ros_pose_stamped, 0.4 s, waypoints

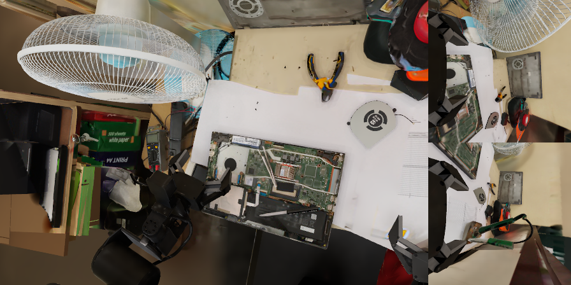R 247 -223 104, 94 17 -29, 19 -98 2, 107. L 254 224 107, 80 -13 -59, -16 -99 -1, 107. Camera 325 -144 855, -5 44 -90, 18 -88 -44
right_pose: {position: {x: 0.2469, y: -0.2226, z: 0.1042}, orientation: {x: -0.799, y: -0.083, z: -0.594, w: 0.048}}
right_gripper: {position: 0.1066}
left_pose: {position: {x: 0.2538, y: 0.2237, z: 0.1069}, orientation: {x: 0.887, y: -0.073, z: 0.454, w: 0.034}}
left_gripper: {position: 0.1066}

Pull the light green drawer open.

left_pose: {position: {x: 0.2312, y: 0.2578, z: 0.1074}, orientation: {x: 0.903, y: -0.067, z: 0.422, w: -0.043}}
left_gripper: {position: 0.0649}
